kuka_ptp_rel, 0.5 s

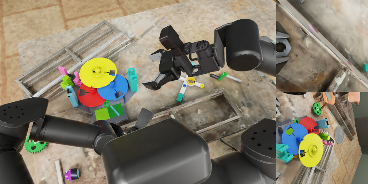R joints -63 -79 43 -137 -99 50 -1, 388 -122 326, 44 69 -58, 84 -54 0, 105. L joints 91 162 54 -122 113 8 52, 279 -78 26, 32 -38 -86, -77 -64 0, 35. Camera 12 44 877, 48 -18 -86, -35 -94 0

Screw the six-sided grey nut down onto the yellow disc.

R: PTP_REL {A1 -4.53, A2 7.33, A3 -0.22, A4 9.83, A5 -10.60, A6 4.84, A7 -4.05}
R: GRIP(78.3)
L: PTP_REL {A1 -4.12, A2 -2.10, A3 3.40, A4 -4.29, A5 5.29, A6 1.60, A7 1.81}
L: GRIP(0.0)
